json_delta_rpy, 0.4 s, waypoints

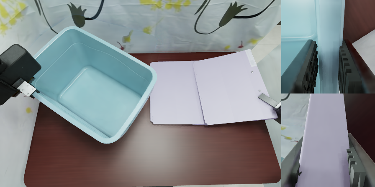R 496 -483 103, 80 53 -29, -3 -44 -90, 19. L 483 340 227, 0 1 -100, -82 57 0, 14. Camera 274 17 693, 39 -3 -92, -2 -100 2

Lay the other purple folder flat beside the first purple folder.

{"right": {"position": {"x": 2.0, "y": -11.1, "z": -23.5}, "rotation": {"roll": 0.0, "pitch": 1.1, "yaw": 0.0}, "grip": 0.00}, "left": {"position": {"x": -0.4, "y": -0.1, "z": 0.0}, "rotation": {"roll": -0.2, "pitch": 0.1, "yaw": 0.1}, "grip": 0.00}}
